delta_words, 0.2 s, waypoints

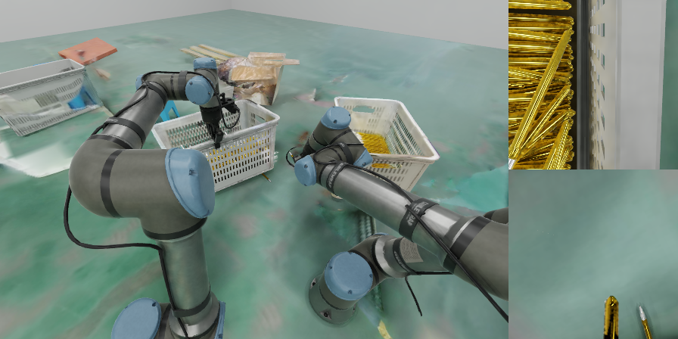R 199 606 664, -14 94 32, -95 -3 -31, 7. L -154 542 728, 4 100 -8, 50 -9 -86, 10. Camera 840, 0 68 73, 100 0 0

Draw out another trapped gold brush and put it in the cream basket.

R right 17 up 19 near 7 tipaway 1 close 7 L right 0 tipaway 0 close 10
